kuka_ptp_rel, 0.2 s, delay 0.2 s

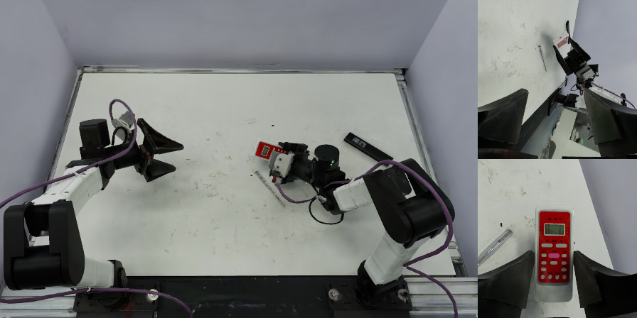R joints 20 100 28 51 -28 -54, 367 -102 74, 60 74 -29, 69 -29 66, 54. L joints 5 81 41 -1 56 -52, 311 176 161, 48 -79 -37, 15 -34 93, 86. Camera -164 12 939, 51 0 -86, -1 -100 0

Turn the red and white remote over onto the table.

R: PTP_REL {A1 3.86, A2 4.97, A3 1.54, A4 6.02, A5 -3.98, A6 -6.56}
R: GRIP(12.8)
L: PTP_REL {A1 -1.36, A2 9.06, A3 -2.92, A4 18.68, A5 4.46, A6 -11.48}
L: GRIP(85.0)
